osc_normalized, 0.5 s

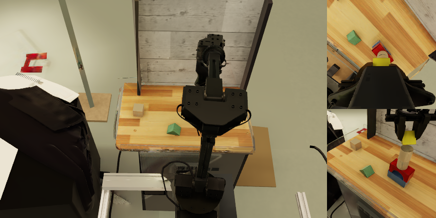R 271 -31 152, -1 0 -100, 71 -71 0, 28. Camera -298 70 809, 60 2 -80, 2 -100 0

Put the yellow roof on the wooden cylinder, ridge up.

[-0.021, -0.018, -0.086, 0.000, 0.002, 0.001, 1.00]
